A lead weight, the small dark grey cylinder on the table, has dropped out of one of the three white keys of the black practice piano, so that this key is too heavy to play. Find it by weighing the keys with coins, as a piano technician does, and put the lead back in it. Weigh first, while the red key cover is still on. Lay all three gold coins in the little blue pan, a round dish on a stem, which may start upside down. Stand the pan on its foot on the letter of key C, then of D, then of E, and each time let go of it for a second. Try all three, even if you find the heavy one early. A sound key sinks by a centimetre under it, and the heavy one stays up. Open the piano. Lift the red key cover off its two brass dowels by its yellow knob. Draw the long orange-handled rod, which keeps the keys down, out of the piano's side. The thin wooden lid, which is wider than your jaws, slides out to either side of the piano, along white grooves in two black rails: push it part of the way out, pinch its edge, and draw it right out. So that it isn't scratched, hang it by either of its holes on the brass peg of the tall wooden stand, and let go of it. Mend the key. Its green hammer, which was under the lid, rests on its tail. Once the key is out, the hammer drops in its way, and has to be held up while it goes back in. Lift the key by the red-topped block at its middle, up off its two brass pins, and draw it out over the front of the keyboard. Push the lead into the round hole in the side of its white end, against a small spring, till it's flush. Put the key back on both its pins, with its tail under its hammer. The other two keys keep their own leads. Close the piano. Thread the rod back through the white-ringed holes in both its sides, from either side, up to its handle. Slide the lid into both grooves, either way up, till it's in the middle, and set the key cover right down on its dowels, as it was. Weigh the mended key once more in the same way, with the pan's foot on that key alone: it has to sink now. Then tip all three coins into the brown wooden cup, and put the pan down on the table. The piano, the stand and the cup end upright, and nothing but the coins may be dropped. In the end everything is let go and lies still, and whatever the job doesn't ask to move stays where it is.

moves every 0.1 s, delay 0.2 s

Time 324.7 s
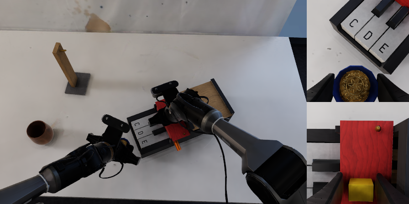C563 R509697339488595528593501537037 L472694313522588543589500455050

R500499501500500500505
R500499501500500500505
hold
hold
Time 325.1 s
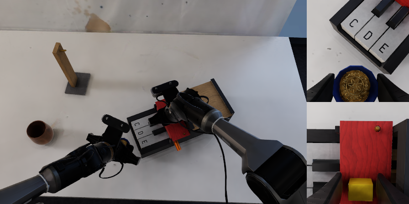C563 R509697339488595528593501537040 L472694313522588543589500455050

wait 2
R501483499
R503466498
R515463492499500499489
R526466485498500499489
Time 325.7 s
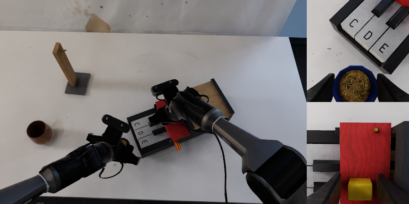C563 R509695339488595528593500537042 L472694313522588543589500455050

R529476483497500499494
R533488480495499498488
R536497477494499498488
R537501477494499498494
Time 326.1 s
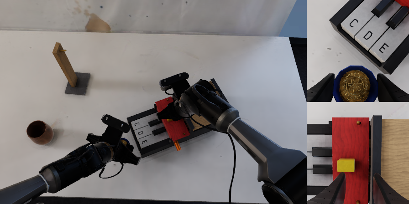C563 R517684336490596528593499537029 L472694313522588543589500455050

R538505478494499498488
R539507479494499498489
R538509480494500498495
R536513484495500498491
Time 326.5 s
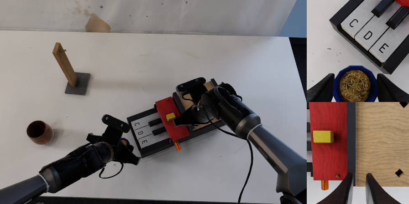C563 R530683330493597522593499537012 L472694313522588543589500455050

R531516488495499499491
R526516491496499499500
R520514495497499500500
R512509497
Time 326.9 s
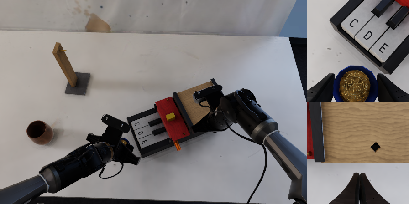C563 R542687325496599515593498537000 L472694313522588543589500455050

R508509501
R505509503
R504509504500500501500
R503510503
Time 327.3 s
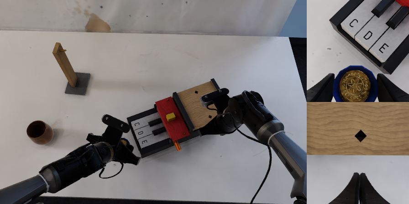C563 R547690324497599513593498537000 L472694313522588543589500455050

R503511502
R503512502
R503512502498500501500
R502511502
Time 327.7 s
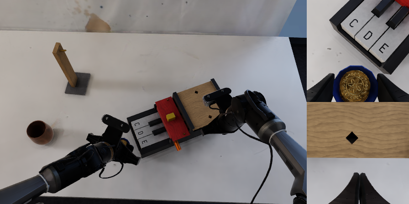C563 R549692325497599513593498537000 L472694313522588543589500455050

R500509501
R498506500
R497505500
R497505500
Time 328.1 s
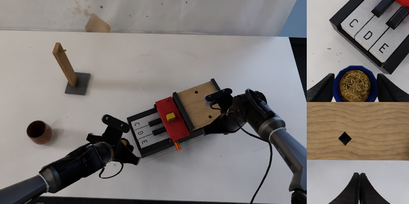C563 R551694326497599512593499537000 L472694313522588543589500455050

R497505500
R497505500
R498505500
R498505500
R498504499
R499504499
R499504498
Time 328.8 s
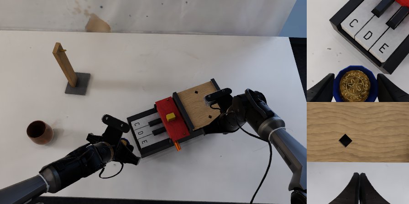C563 R550694326496599512593499537000 L472694313522588543589500455050

R499504499
R499504499
R499503499
R499503499
R499503499
R499504499
R499504499
R499503499
R499502499
R499502499
R499502499
R499502499
R497502503
R496502506
R495501509
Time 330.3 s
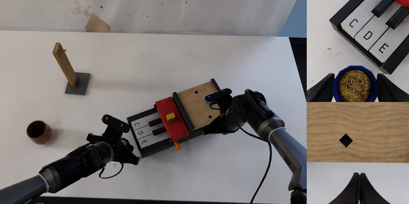C563 R550694326496599512593499537000 L472694313522588543589500455050

R495498509
R494497509
R493497509
R494497507
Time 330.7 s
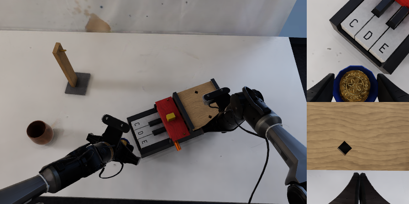C563 R550696328496599511593500537000 L472694313522588543589500455050

R495497506
R495498505
R496498504
R496498502
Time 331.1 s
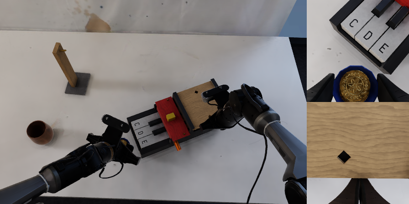C563 R549695330496599512593500537000 L472694313522588543589500455050

R496497501
R497497500
R497498500
R497498500
R497498500
R497498500
R497498500
R497498500
R497498500
R498498500
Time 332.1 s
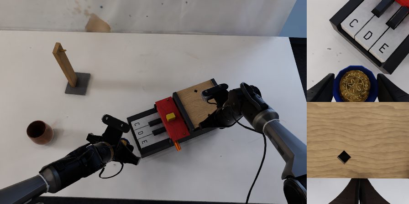C563 R548695331496599512593500537000 L472694313522588543589500455050

hold
hold
hold
hold
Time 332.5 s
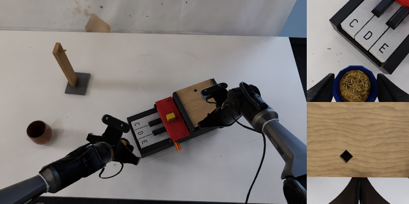C563 R548695331495599512593500537000 L472694313522588543589500455050

R503484496
R506469493
R504467508503500501500
R500472525506500502500
R499481535508500503500
R497491540507500503500
